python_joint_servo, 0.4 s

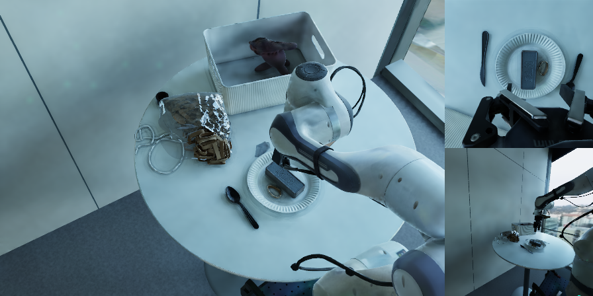R joints -5 -32 -6 -144 -6 113 -19, 371 -86 155, 1 0 -100, -18 98 -1, 87. Camera -97 450 1206, 47 -31 -83, -55 -84 0
arm.servo_j([-0.091, -0.565, -0.111, -2.512, -0.096, 1.969, -0.338])
arm.gripper.move(0.087)

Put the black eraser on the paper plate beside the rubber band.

arm.servo_j([-0.087, -0.542, -0.112, -2.490, -0.094, 1.958, -0.340])
arm.gripper.move(0.088)
